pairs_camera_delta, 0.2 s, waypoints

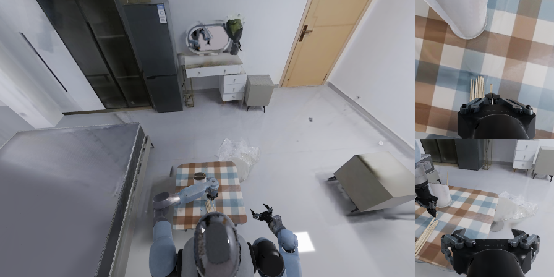R 349 483 1112, -26 -18 95, 94 -26 20, 103. L 37 518 1319, 2 66 75, 98 -18 13, 5. Camera 1412, -3 -66 -75

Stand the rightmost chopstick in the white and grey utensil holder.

L: position x=-2 y=-1 z=+0 rotation rx=+0.0 ry=-0.3 rz=-0.3 grip=-5
